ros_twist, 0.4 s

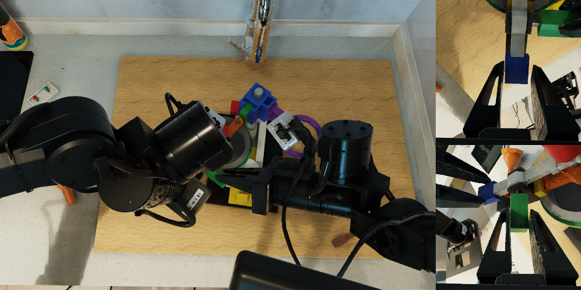R 332 86 198, 1 93 -36, 67 -28 -69, 15. L 304 149 215, 29 -9 -95, -37 -93 -2, 21. Camera 194 62 706, 34 10 -93, 27 -96 0

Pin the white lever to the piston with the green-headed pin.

right_twist: {linear: {x: 0.009, y: 0.018, z: -0.001}, angular: {x: 0.00, y: 0.00, z: 0.00}}
right_gripper: {position: 0.000}
left_twist: {linear: {x: 0.000, y: -0.001, z: 0.000}, angular: {x: 0.00, y: 0.00, z: 0.00}}
left_gripper: {position: 0.009}
